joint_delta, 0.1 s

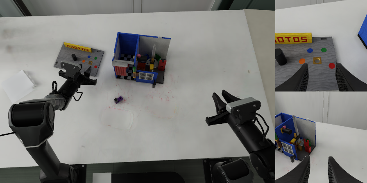R joints 17 32 -35 -2 30 3, 223 -231 305, 89 25 -38, 27 -96 -1, 25. L joints 1 114 -40 31 -44 -17, 449 251 67, 84 -28 -47, -31 -95 1, 38. Camera 4 38 957, 35 -2 -94, -3 -100 1

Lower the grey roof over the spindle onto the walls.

R500500500500500500501 L563532450594517452499
